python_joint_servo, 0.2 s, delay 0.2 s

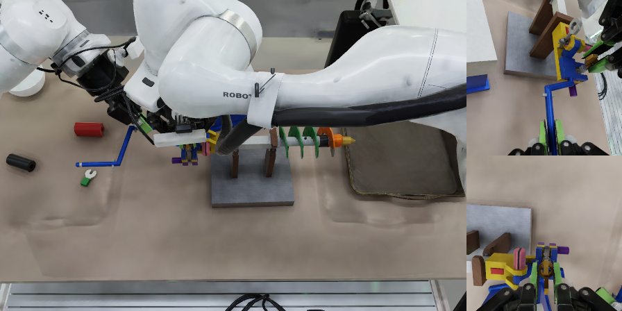R joints -2 35 68 -86 -28 95 -120, 414 72 194, -10 -2 -100, -12 99 -1, 19. L joints -24 11 16 -112 -43 96 85, 475 169 154, -38 -60 -70, -86 -5 51, 10. Camera -13 -7 858, 51 -2 -86, -1 -100 2
right.servo_j([-0.043, 0.615, 1.180, -1.500, -0.494, 1.666, -2.086])
right.gripper.move(0.019)
left.servo_j([-0.413, 0.187, 0.271, -1.947, -0.759, 1.678, 1.486])
left.gripper.move(0.010)

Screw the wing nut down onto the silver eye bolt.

right.servo_j([-0.099, 0.544, 1.203, -1.629, -0.516, 1.786, -2.059])
right.gripper.move(0.000)
left.gripper.move(0.000)
